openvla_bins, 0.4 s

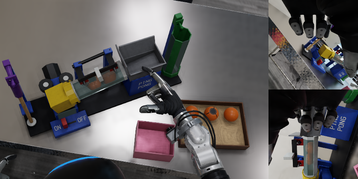R 14 10 812, -94 -17 -29, 2 83 -55, 89, tips -6 -46 137, -10 -167 128, 15 -88 86, 26 -93 78, 38 -100 70. L -246 195 727, 79 -17 58, -41 -86 30, 76, tips -5 57 131, -6 159 128, 11 95 81, 26 99 78, 41 103 69. Camera 865, 9 -46 -89

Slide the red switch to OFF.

128 128 128 128 128 128 255 128 128 128 128 128 128 128 128 128 128 128 128 128 128 128 140 114 153 112 91 167 193 129 131 129 129 126 129 128 128 128 128 128 128 128 128 128
